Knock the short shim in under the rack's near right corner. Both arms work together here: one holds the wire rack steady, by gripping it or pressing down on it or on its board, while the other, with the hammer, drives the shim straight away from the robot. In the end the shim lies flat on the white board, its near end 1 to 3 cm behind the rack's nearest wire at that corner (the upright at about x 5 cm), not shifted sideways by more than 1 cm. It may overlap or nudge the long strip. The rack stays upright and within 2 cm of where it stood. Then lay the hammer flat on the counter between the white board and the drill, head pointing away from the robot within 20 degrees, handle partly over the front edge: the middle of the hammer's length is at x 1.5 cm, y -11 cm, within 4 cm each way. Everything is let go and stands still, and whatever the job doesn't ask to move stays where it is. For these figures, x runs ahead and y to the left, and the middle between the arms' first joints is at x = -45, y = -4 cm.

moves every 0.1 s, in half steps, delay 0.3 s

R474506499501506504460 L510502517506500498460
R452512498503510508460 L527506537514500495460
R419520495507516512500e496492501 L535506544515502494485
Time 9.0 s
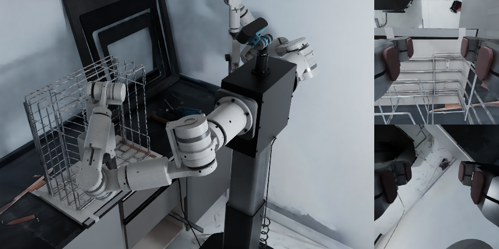C534 R561767735505600496498504600101e597723759 L411794568498600499440498420102e420729503

R395526493507522517500e489496498 L535506544516502495482
R388528496509526518500 L535508544516500495500
R381530493509526518500 L534508542514500495500e512532499
R378532490509524518500 L536506546515500494500e513534501
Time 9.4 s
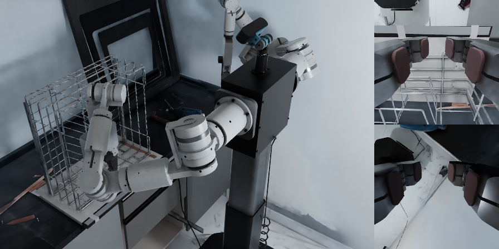C534 R544771734495600500512500599060e593724758 L416795577501600509439508421046e421732502

R380530489509524518500 L536506546515502494500
R379530487507524520500 L538508544516502495500
R377532488508524521500e459518471 L538508544516500495500
R377532488510526520500 L536508543515500494500
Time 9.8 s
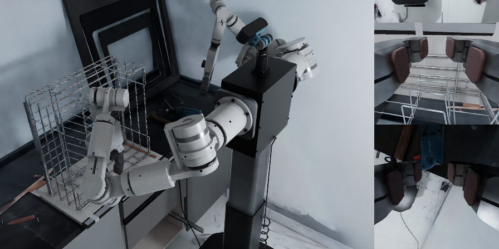C534 R519776734482598509530497595061e586726754 L421796585504598518440517422045e423737501

R382532488509526518500 L534508542515502494500
R387534488507524517500 L531516539512502496500e521538502
R396538490507522517500e464502472 L529522536509500496500e520538510
R425548488504514512500e482494489 L528528539505500496500
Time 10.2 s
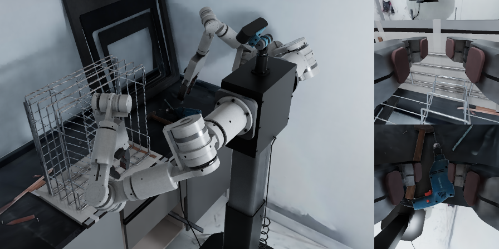C534 R492783732469593521550497586061e577730747 L427797594507595530440528425045e426742499

R454556494502506503500 L523534538
R470566500 L522534536
R479572495e509504506 L520532530
R486566498e511494515 L515518517
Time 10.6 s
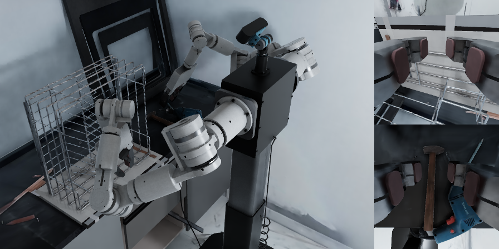C534 R470793731463588530562500578060e570732741 L431802603508593535440532427045e429748501

R495556506 L511504505e510516510
R498530501 L510500503e509514508
R504508499 L512500503
L508498501
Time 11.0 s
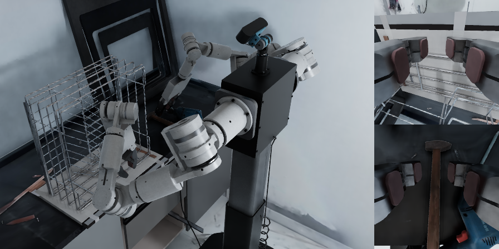C534 R465806730463588529562500578061e570734741 L432807607508594535440532427045e431751504

L508500501
L506500501
hold
hold
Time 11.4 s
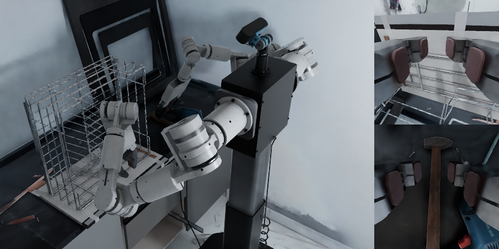C534 R466809730463588529562500578061e570735740 L433807607509593535440533427045e431752505

hold
hold
hold
hold
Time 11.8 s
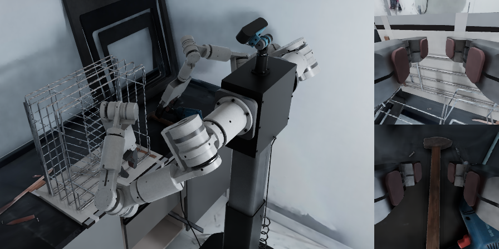C534 R466808730464588529562500578062e570735740 L433807607509593535440533427045e432752505

hold
hold
hold
hold
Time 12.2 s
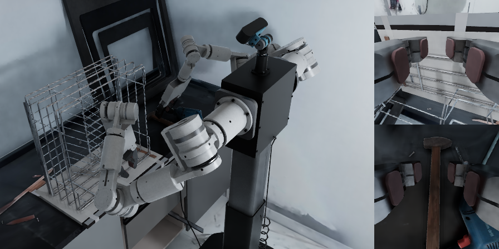C534 R466808730464588529562500578062e570735740 L433807607509593535440533427045e432752505

hold
hold
hold
hold
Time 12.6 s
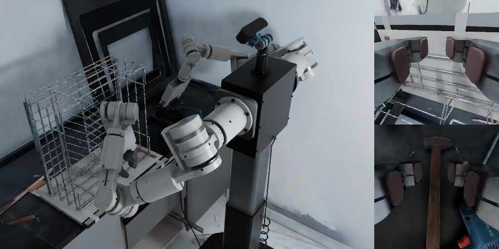C534 R466808730464588529562500578062e570735740 L433807607509593535440533427045e432752505

hold
hold
hold
hold
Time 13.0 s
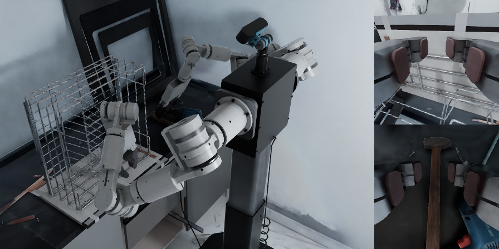C534 R466808730464588529562500578062e570735740 L433807607509593535440533427045e432752505

hold
hold
hold
hold
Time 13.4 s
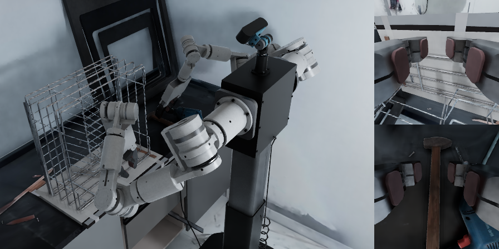C534 R466808730464588529562500578062e570735740 L433807607509593535440533427045e432752505

hold
hold
hold
hold
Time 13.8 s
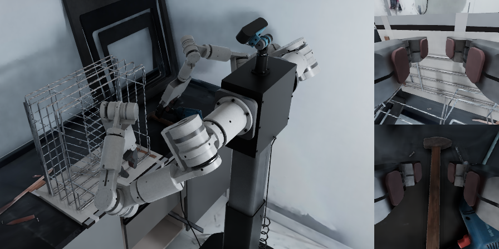C534 R466808730464588529562500578062e570735740 L433807607509593535440533427045e432752505

hold
hold
hold
hold
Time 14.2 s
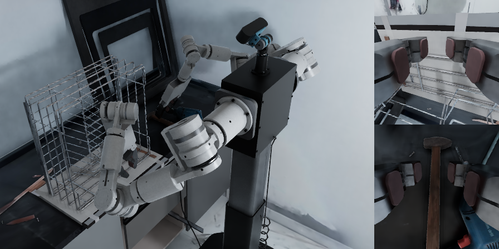C534 R466808730464588529562500578062e570735740 L433807607509593535440533427045e432752505

hold
hold
hold
hold
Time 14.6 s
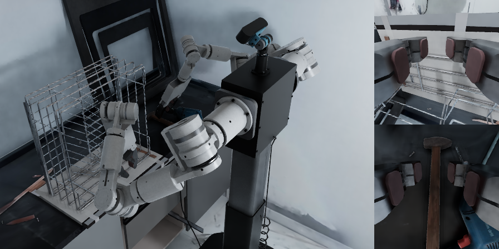C534 R466808730464588529562500578062e570735740 L433807607509593535440533427045e432752505

hold
hold
hold
hold
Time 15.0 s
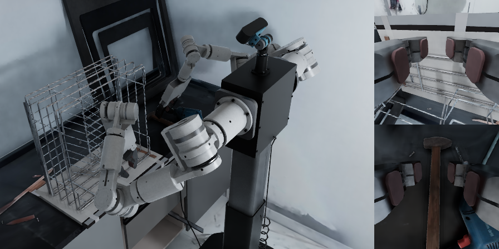C534 R466808730464588529562500578062e570735740 L433807607509593535440533427045e432752505

hold
hold
hold
hold
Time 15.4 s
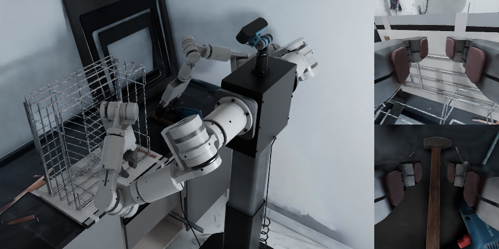C534 R466808730464588529562500578062e570735740 L433807607509593535440533427045e432752505

hold
hold
hold
hold
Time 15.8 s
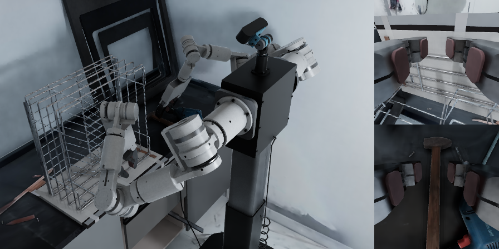C534 R466808730464588529562500578062e570735740 L433807607509593535440533427045e432752505

hold
hold
hold
hold
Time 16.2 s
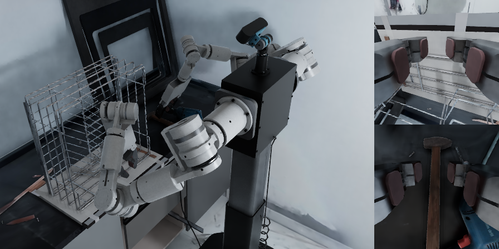C534 R466808730464588529562500578063e570735740 L433807607509593535440533427045e432752505

hold
hold
hold
hold
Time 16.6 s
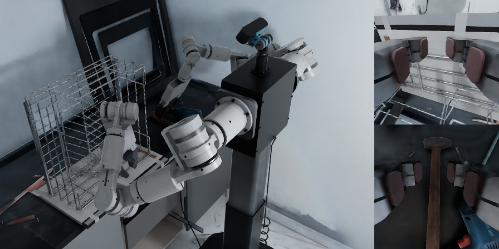C534 R466808730464588529562500578063e570735740 L433807607509593535440533427045e432752505

hold
hold
hold
hold
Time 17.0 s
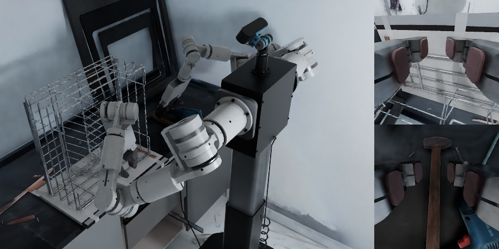C534 R466808730464588529562500578062e570735740 L433807607509593535440533427045e432752505

hold
hold
hold
hold
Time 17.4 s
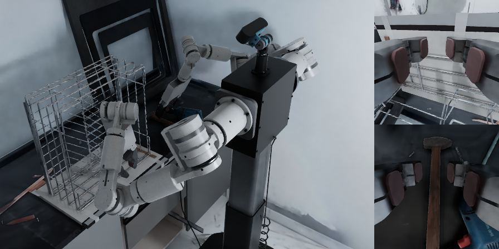C534 R466808730464588529562500578061e570735740 L433807607509593535440533427045e432752505

hold
hold
hold
hold
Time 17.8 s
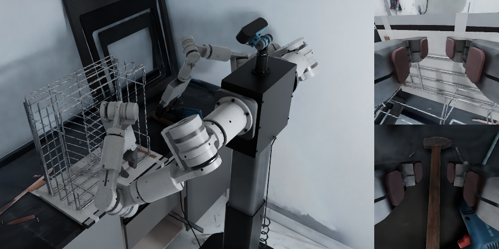C534 R466808730464588529562500578061e570735740 L433807607509593535440533427045e432752505

hold
hold
hold
hold
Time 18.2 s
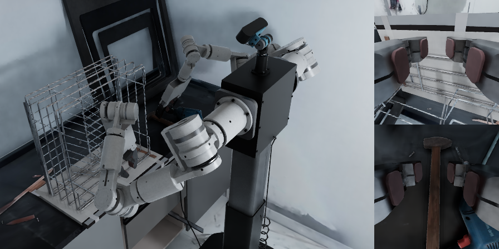C534 R466808730464588529562500578063e570735740 L433807607509593535440533427045e432752505

hold
hold
hold
hold
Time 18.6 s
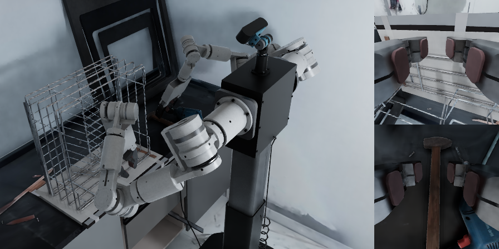C534 R466808730464588529562500578061e570735740 L433807607509593535440533427045e432752505

hold
hold
hold
hold
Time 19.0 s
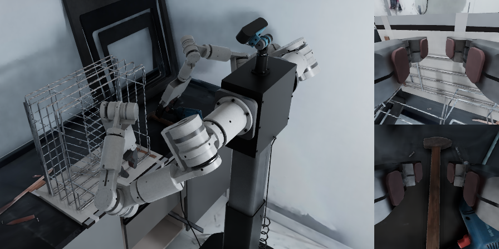C534 R466808730464588529562500578062e570735740 L433807607509593535440533427045e432752505

hold
hold
hold
hold
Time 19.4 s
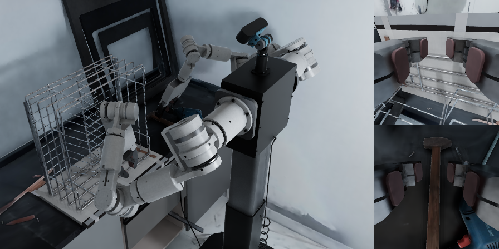C534 R466808730464588529562500578062e570735740 L433807607509593535440533427045e432752505

hold
hold
hold
hold
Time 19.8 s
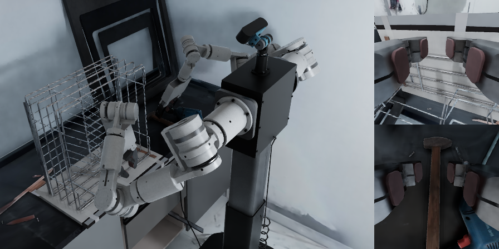C534 R466808730464588529562500578062e570735740 L433807607509593535440533427045e432752505

hold
hold
hold
hold
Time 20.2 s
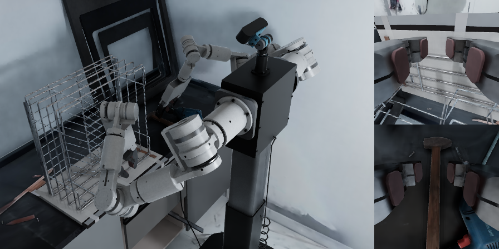C534 R466808730464588529562500578062e570735740 L433807607509593535440533427045e432752505

hold
hold
hold
hold
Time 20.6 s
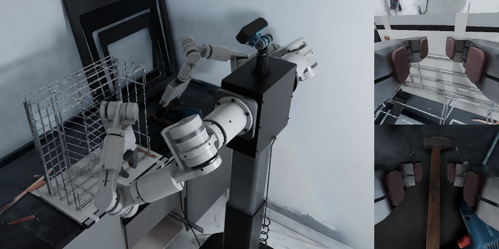C534 R466808730464588529562500578062e570735740 L433807607509593535440533427045e432752505

hold
hold
hold
hold
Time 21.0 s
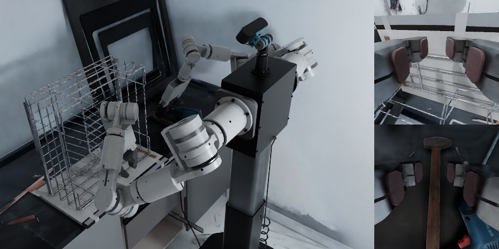C534 R466808730464588529562500578062e570735740 L433807607509593535440533427045e432752505

hold
hold
hold
hold
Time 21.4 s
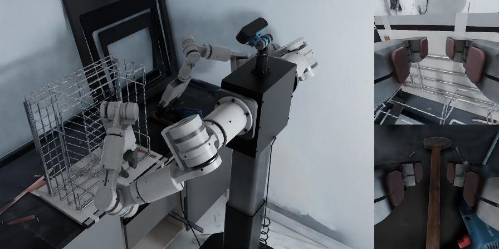C534 R466808730464588529562500578062e570735740 L433807607509593535440533427045e432752505

hold
hold
hold
hold
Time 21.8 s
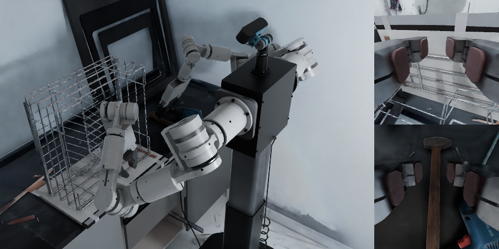C534 R466808730464588529562500578061e570735740 L433807607509593535440533427045e432752505

hold
hold
hold
hold
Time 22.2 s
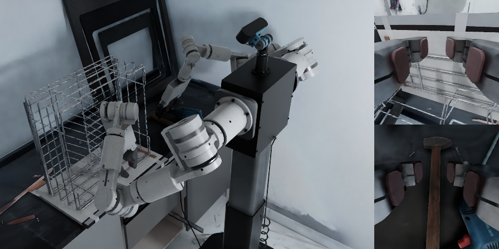C534 R466808730464588529562500578061e570735740 L433807607509593535440533427045e432752505

hold
hold
hold
hold
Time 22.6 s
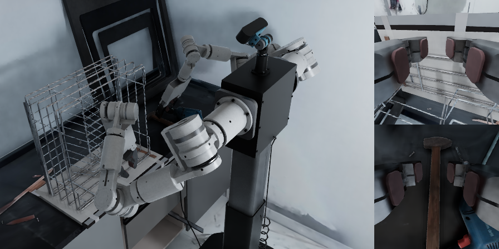C534 R466808730464588529562500578061e570735740 L433807607509593535440533427045e432752505

hold
hold
hold
hold
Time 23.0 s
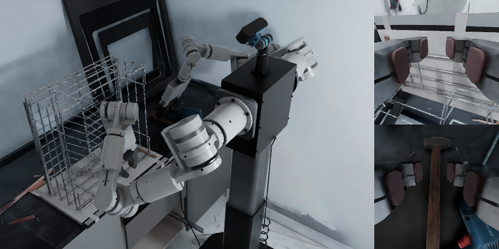C534 R466808730464588529562500578060e570735740 L433807607509593535440533427045e432752505

hold
R501520494 L498508501
R501540492 L497516502
R502550493 L497520502
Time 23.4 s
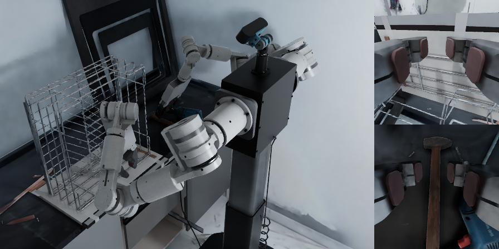C534 R466808730464588529562500578060e571736740 L433807607509593535440533427045e432752505

R500550497e511508505 L498520501
R502538499e508498507 L497520500
R505520504 L497520500e514520502
R501512502 L500512500e513518508
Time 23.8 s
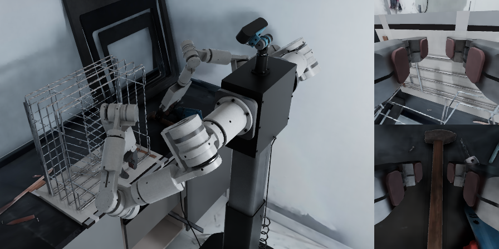C534 R465817728463588529562500578060e572738740 L433810608509593535440533427045e433754504

R500512500 L504504502
R500508500
hold
hold
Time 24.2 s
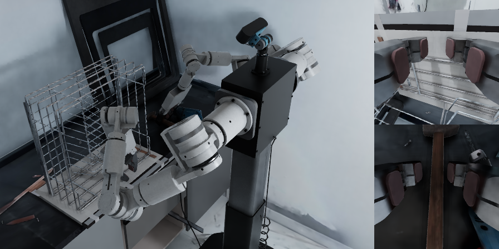C534 R466820729463588529562500578060e572738740 L433813608509593535440533427045e435756504

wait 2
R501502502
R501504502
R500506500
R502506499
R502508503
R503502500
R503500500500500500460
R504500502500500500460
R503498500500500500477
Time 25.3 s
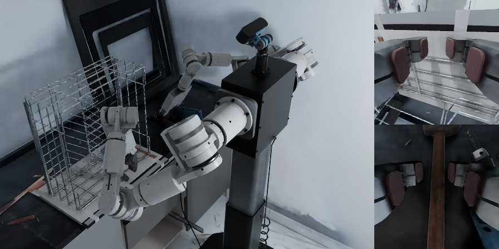C534 R465820728463588529562500578060e573739740 L433813608509593535440533427045e435756504

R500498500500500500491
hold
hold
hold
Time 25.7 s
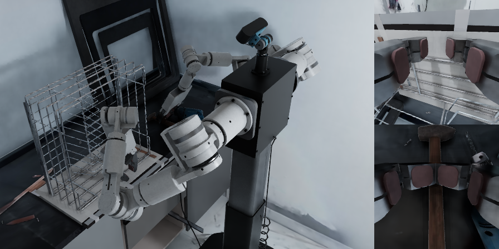C534 R466820728463588529562500579002e573739740 L433813608509593535440533427045e435756504

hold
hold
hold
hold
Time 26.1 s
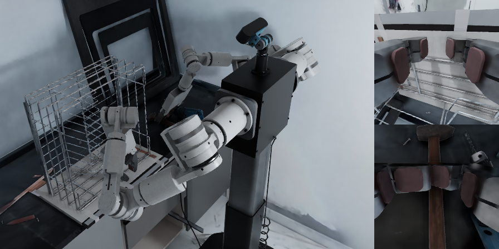C534 R466820729463588529562500578000e573739740 L433813608509593535440533427045e435756504

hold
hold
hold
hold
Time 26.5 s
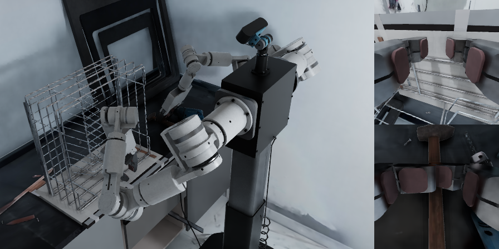C534 R466820729463588529562500578000e573739740 L433813608509593535440533427045e435756504

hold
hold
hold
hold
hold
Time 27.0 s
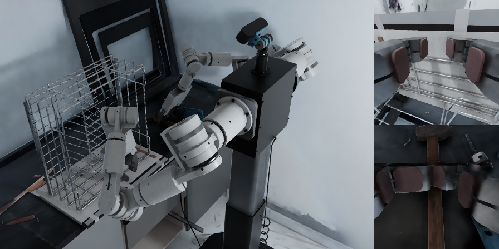C534 R466820729463588529562500578000e573739740 L433813608509593535440533427045e435756504

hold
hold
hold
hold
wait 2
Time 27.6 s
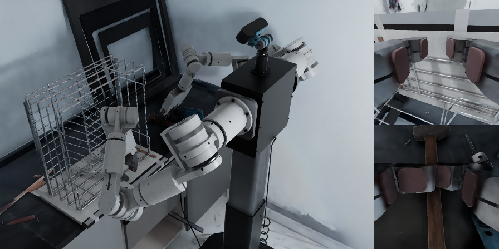C534 R466820729463588529562500578000e573739740 L433813608509593535440533427045e435756504

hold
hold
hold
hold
